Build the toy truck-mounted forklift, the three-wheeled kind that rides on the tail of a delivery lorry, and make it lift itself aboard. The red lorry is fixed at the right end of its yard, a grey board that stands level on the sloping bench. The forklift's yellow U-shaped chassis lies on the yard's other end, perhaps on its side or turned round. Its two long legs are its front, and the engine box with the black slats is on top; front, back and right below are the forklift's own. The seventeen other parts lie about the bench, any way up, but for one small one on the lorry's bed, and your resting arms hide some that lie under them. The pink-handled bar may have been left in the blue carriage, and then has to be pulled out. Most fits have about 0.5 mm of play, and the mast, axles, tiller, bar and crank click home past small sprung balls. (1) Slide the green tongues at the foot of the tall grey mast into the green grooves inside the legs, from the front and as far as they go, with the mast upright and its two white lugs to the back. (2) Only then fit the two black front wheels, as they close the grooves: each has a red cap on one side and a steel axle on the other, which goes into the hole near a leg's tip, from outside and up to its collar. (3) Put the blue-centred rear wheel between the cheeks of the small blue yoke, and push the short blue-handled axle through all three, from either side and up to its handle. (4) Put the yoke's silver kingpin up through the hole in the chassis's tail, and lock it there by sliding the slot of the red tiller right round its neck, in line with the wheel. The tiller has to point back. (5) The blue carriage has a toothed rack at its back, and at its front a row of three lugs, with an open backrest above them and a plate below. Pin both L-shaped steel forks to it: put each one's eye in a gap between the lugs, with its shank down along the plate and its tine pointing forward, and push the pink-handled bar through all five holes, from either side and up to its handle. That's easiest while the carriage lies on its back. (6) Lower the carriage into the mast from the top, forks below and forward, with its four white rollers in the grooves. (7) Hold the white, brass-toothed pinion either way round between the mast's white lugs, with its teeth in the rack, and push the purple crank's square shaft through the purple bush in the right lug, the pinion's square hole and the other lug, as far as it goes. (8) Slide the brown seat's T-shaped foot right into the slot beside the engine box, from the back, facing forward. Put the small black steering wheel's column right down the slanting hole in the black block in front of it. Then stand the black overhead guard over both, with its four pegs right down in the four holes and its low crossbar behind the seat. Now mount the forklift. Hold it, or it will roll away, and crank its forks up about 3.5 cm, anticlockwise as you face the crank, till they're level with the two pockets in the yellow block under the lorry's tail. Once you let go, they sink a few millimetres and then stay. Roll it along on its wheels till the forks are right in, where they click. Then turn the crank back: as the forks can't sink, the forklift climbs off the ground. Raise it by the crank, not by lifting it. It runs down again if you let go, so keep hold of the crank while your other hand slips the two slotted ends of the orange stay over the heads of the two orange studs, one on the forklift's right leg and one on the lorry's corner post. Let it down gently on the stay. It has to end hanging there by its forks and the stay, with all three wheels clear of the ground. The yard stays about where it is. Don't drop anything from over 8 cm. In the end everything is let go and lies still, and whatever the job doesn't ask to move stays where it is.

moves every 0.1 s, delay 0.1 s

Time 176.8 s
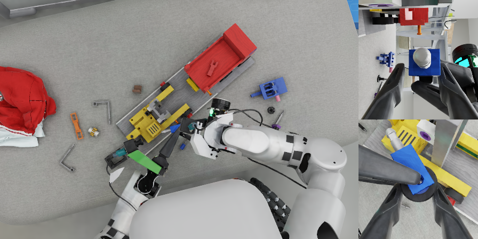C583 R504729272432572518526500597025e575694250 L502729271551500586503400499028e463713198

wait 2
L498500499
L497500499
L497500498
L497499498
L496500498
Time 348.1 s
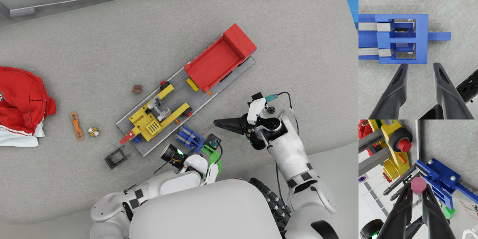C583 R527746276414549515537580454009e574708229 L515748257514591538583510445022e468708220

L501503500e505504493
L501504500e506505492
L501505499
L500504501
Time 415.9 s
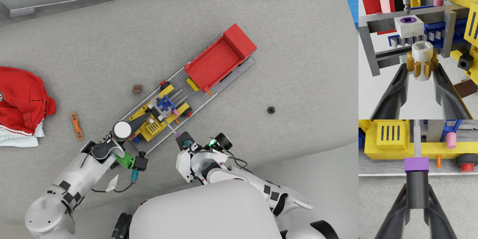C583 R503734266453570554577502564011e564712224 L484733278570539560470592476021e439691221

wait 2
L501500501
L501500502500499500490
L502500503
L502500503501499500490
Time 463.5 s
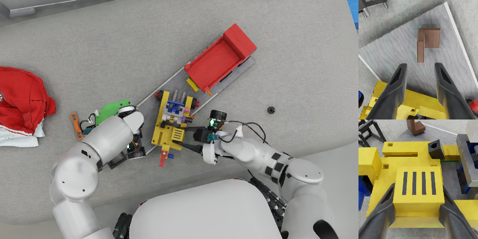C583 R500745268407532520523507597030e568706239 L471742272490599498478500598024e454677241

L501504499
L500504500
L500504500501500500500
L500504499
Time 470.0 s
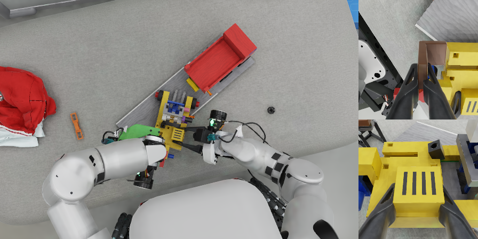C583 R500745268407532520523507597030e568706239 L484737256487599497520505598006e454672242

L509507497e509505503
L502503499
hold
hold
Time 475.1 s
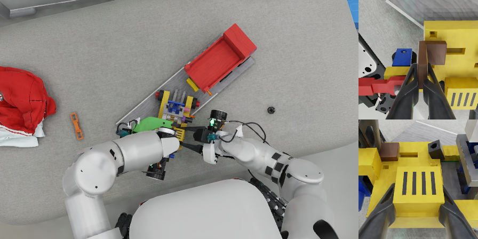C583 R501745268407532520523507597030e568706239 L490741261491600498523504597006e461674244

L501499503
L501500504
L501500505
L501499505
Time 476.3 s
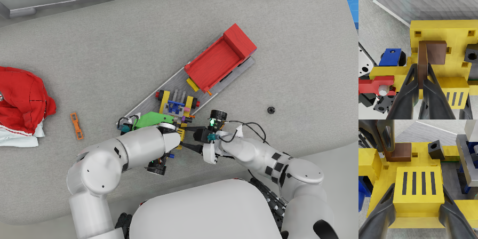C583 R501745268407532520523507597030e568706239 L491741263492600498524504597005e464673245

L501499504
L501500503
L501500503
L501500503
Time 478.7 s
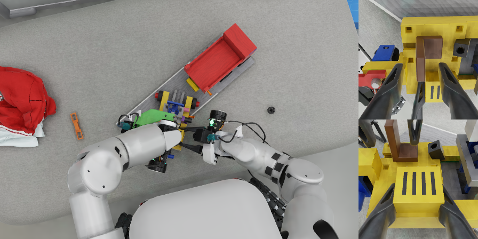C583 R500745268407532519523507597030e568706239 L491738265492600499524503597030e464672245

L500482502
L499495502
hold
hold
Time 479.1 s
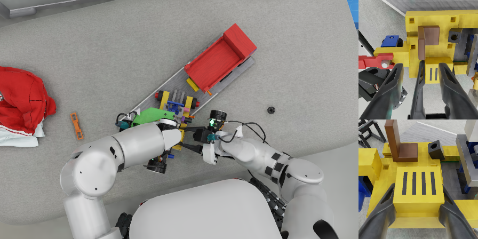C583 R500745268407532519523507597030e568706239 L491732265492600499524503597030e461667245

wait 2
L498499498498498497500e496498499
L494495494494494489500e484494496
L491489490491489480500e471490491
L490482488489484473500e464487485
L492476488490483471500e464487481
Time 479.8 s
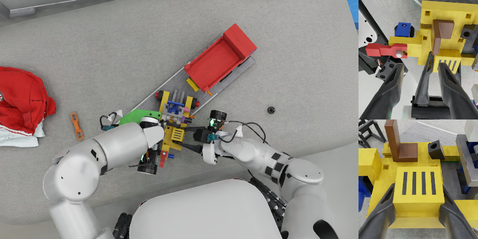C583 R500745268407532519523507597030e568706239 L489729261516598489513509599030e454664243

L495475492493486475500e470490481
L498483495496491483500e482494487
L499493498499496493500e493497495
hold
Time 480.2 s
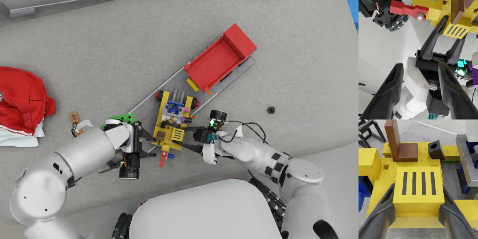C583 R500745268407532519523507597030e568706239 L487721258547587486500516599030e443661237

hold
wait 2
L501501500499498498500e499502499
L501503498498495491500e494507495
L500505495497491484500e487513489
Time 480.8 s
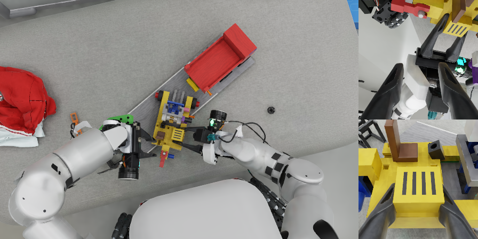C583 R500745268407532519523507597030e568706239 L488721258551585486499517599030e442661235

L498507492496487480500e483517484
L495506491496484477500e482519480
L492505491496484478500e482518478
L490504491497485481500e485515479
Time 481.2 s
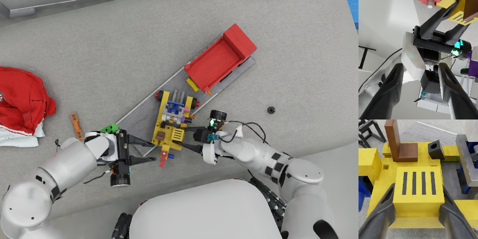C583 R500745268407532519523507597030e568706239 L486723255579562497484525596030e435668228

L490503492498487485500e489511482
L493502494498492492500e493506488
L497501497499497497500e498503495
hold
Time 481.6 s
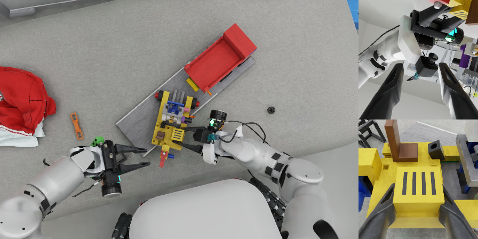C583 R500745268407532520523507597030e568706239 L483723253586551506476529593030e431671223

hold
hold
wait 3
R495500501500506500490
R490500502499512501490
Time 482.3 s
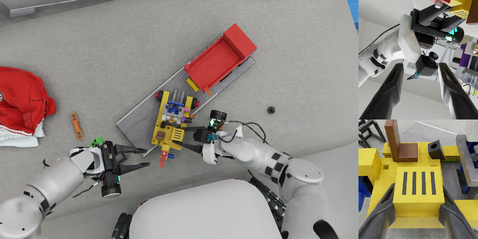C583 R500745269408532522525507597030e568706239 L483723253586550506476530592030e431671222

R486499500498514502490
R487499501499514501490
R489500500499511501490
R490500500499509501490
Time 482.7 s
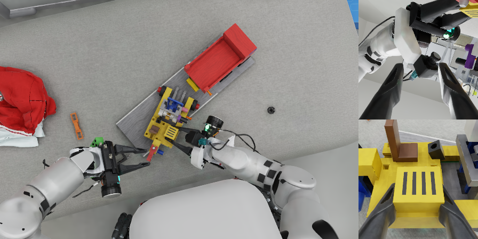C583 R495745270414531541546508589030e564709235 L483723253586550506476530592030e431671222

R491500501500510500490
R491500502500510500490
R492500501499507500490
R493500501499506500490
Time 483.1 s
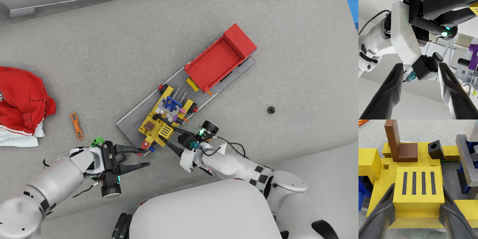C583 R493745271420531552556508582030e560710233 L483723253586550506476530592030e431671222

R493501502500507500490
R494501501500506500490
R495500500499505501490
R495500501499505501490
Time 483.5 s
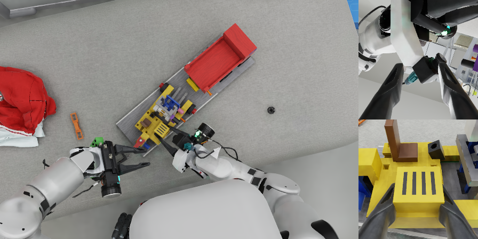C583 R490745272426531560565508576030e556711231 L483723253586550506476530592030e431671222

R495501501500505500490
R496501501500504500490
R496501500499504500490
R496501500500504499490
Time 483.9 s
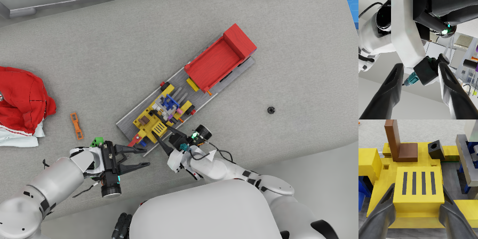C583 R489745273430531565570508571030e554711230 L483723253586550506476530592030e431671222

R496501500
R497501500500502500490
R497501501500503500490
R497501501500503499490
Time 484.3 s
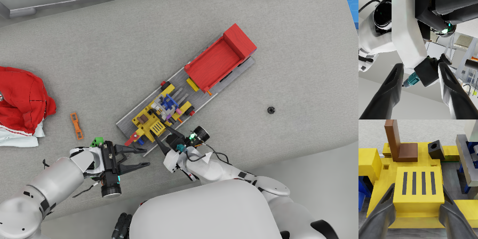C583 R488745274434531568573506568030e551711230 L483723253586550506476530592030e431671222

R497502500500503499490
R497501500500503499490
R497502500500502499490
R497503499501501498490
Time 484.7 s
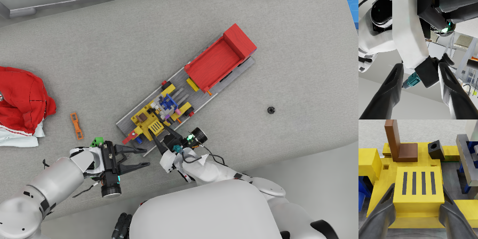C583 R487745275437531571576505565030e549711229 L483723253586550506476530592030e431671222

R498504499502500497490
R498503499
R499502499
R499501498
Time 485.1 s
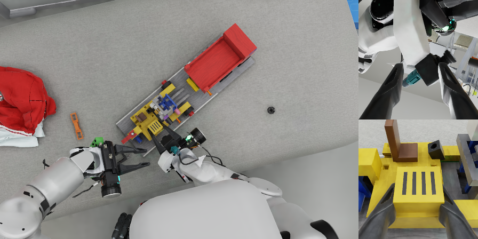C583 R487746275439531573577501564030e547711229 L483723253586550506476530592030e431671222

R499501498
R499501498
R499501498
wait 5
R500500499500500500514
R500500499500500500511
R500500500500500500509
hold
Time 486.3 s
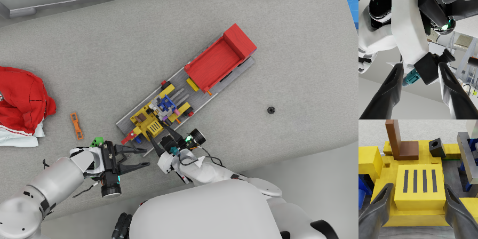C583 R487747274438531572576501565039e548711229 L483723253586550506476530592030e431671222

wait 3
R501496499e504501499
R505491495e513502497
R510489490e520503496
R509491490e517502496
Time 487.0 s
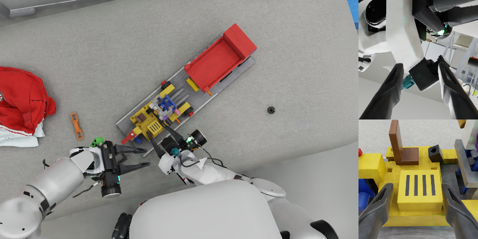C583 R488743272438531573577501564040e551712229 L483723253586550506476530592030e431671222

R504496495e508501498
R501500498
hold
hold
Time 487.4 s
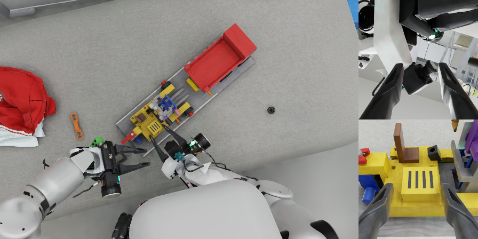C583 R489742271438531572576501564040e555712228 L483723253586550506476530592030e431671222

hold
R505501497e505501498
R512500492e513501494
R513501491e514501493
R507501495e507501496
R502500499
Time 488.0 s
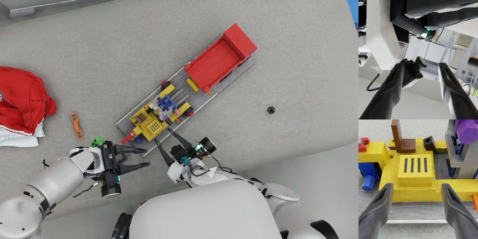C583 R493742268438531572576501565040e558712226 L483723253586550506476530592030e431671222

hold
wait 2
R504503501499500499500e502500500
R514510503497499497500e509499501
R528519506495498494500e519497503
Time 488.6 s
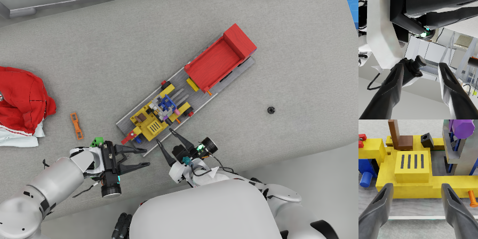C583 R495743269438534571576501565040e561712226 L483723253586550506476530592030e431671222

R543525509493498491500e527495504
R555527510491498489500e534491504
R565524510490498488500e538487504
R572519510490498487500e541481504
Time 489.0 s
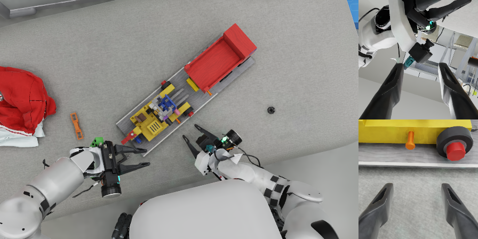C583 R514753272442549565574499567040e571709228 L483723253586550506476530592030e431671222

R576512510490499487500e541476504
R576503509490498488500e539472504
R573494508491498489500e536468504
R567487507492498490500e531466503
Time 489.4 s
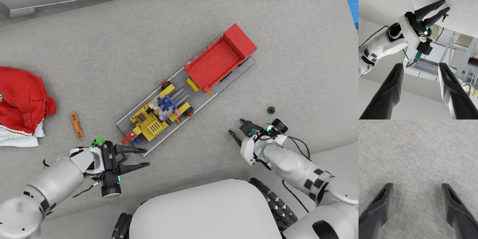C583 R545757276450568554572497570040e588699229 L483723253586550506476530592030e431671222

R558482506493498491500e525466503
R548479505494498493500e520468503
R537480503495498494500e515472502
R526484502497498495500e510479501
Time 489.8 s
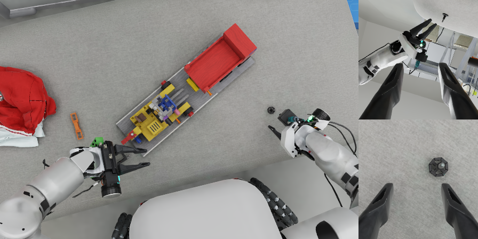C583 R568749278457578545569496572040e598686230 L483723253586550506476530592030e431671222

R515490501498498497500e505488501
R506496500e502495500
hold
hold
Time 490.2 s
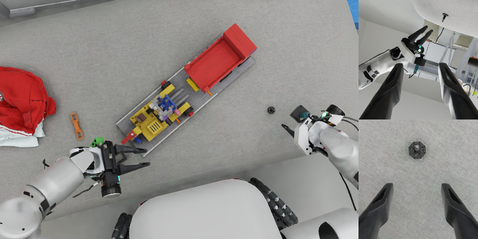C583 R574746278459581543567495574040e600681231 L483723253586550506476530592030e431671222

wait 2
R498505503e497506501
R493516510501501501500e490520504
R487524513e482529506
R486520510499500501500e484524506
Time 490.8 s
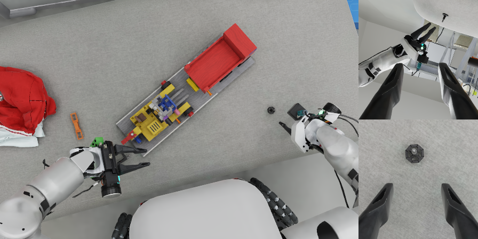C583 R572750281459581543568495573040e598685232 L483723253586550506476530592030e431671222

R492509505e492511503
R497501502
hold
hold
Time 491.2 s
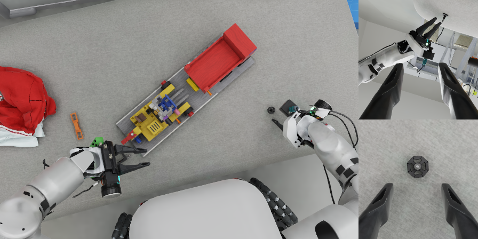C583 R569754283459581542568496573040e594690233 L483723253586550506476530592030e431671222

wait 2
R501500500500499500483
R501499500500499500483
R500500501500499499490
R499501501
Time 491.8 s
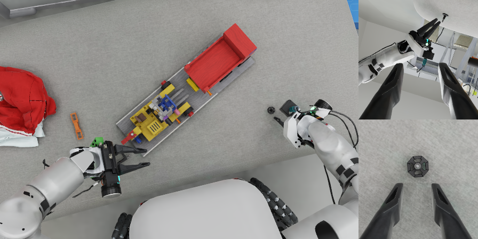C583 R569753283459581542567496574024e594690233 L483723253586550506476530592030e431671222

R498502501
R499503501
R499503501
R498503501
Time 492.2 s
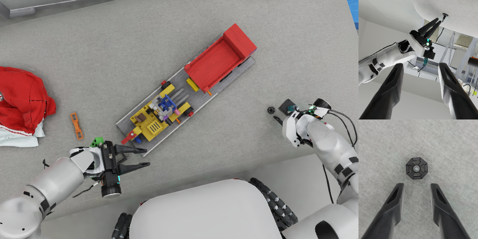C583 R569754283459581542567496574023e593691233 L483723253586550506476530592030e431671222

R498503502
R498502501
R498502501
R498503501
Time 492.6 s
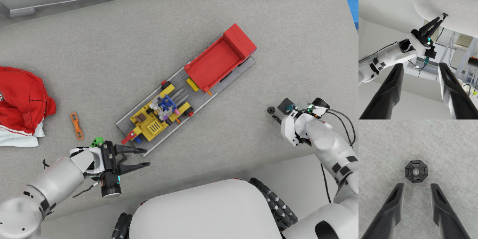C583 R569755284459581542567496574023e592692234 L483723253586550506476530592030e431671222

R498503501
R498503501
R498502501
R498502501
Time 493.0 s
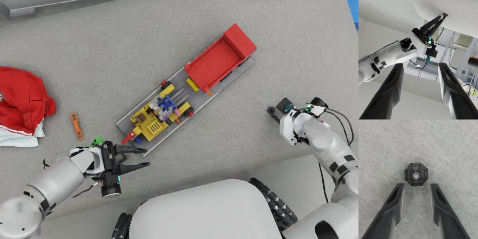C583 R568756284459581542567496574023e591693234 L483723253586550506476530592030e431671222

R498503501
R498503501
R498502501
R498502501
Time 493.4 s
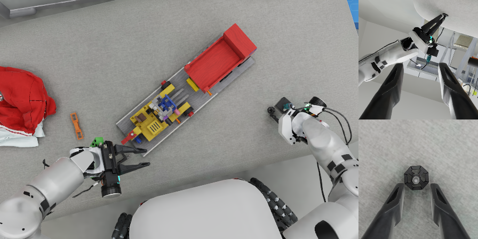C583 R568757285459581542567496574023e590694235 L483723253586550506476530592030e431671222

R498503501
R498502501
R498502501
R499502501
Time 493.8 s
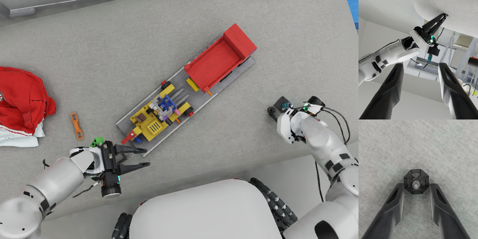C583 R567758285459581542567496574023e589694235 L483723253586550506476530592030e431671222

R499502500
hold
hold
hold
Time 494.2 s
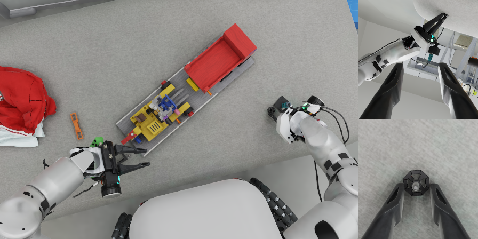C583 R567759285459581542567496574023e589695236 L483723253586550506476530592030e431671222

hold
R499500500500499501477
R499500500500500501477
R500500500500500500491
R500500500500500500495
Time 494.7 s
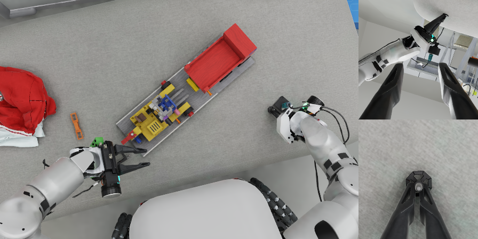C583 R567759285458581542567496574006e589695236 L483723253586550506476530592030e431671222

R500500500500500500495
R500500500500500500495
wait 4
R500494500
R500488500
R502480501
R501475500
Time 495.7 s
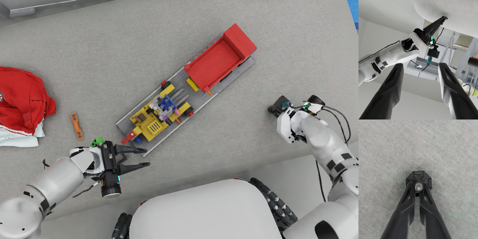C583 R566754285458581541567497575006e592692235 L483723253586550506476530592030e431671222

R502477500
R502481500
R502490501
R501497501
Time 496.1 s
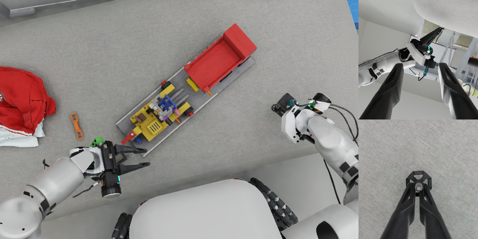C583 R567746286458581541567496575006e596687234 L483723253586550506476530592030e431671222

hold
hold
R496501498498501502495e499502500
R482506491494502509495e496508499
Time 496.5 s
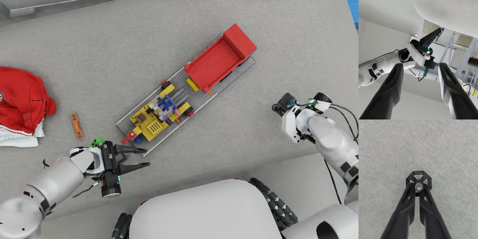C583 R566746285458581541567497574006e595688234 L483723253586550506476530592030e431671222

R462512482489503518495e490517497
R446514474485505526495e485524495
R434511468480507533495e480528492
R425504464477508537495e475531489
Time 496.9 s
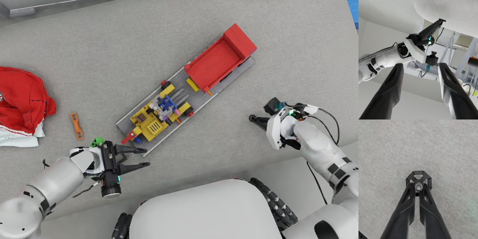C583 R548751277436571531567531567006e591695232 L483723253586550506476530592030e431671222

R421494463475508540495e470531486
R421483465473509542495e467529483
R427474470472510542495e464525482
R435467475473510541495e464520481
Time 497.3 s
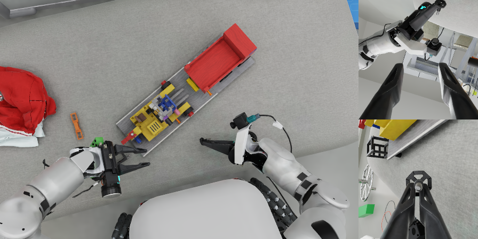C583 R516746263407531521537585536006e578706226 L483723253586550506476530592030e431671222

R445464481475510537495e465515481
R456465487477509533495e468511483
R467469492481508528495e472507486
R478478495486506520495e479504489
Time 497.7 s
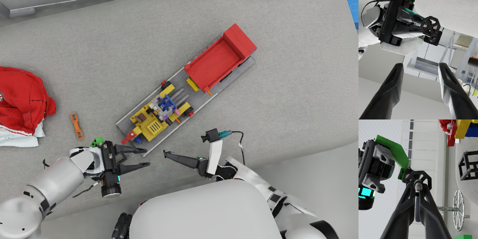C583 R494731256406489531489599500006e565713219 L483723253586550506476530592030e431671222

R488487498491503511495e488502493
R495495499497501504495e495501497
hold
hold
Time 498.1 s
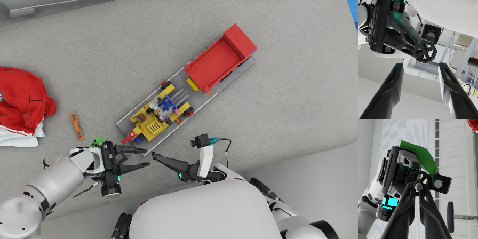C583 R489726255409479536474596491006e559713217 L483723253586550506476530592030e431671222

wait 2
L501500501506502501500
L502500501512504502500
L502499501513505502500
L502499501513505503500
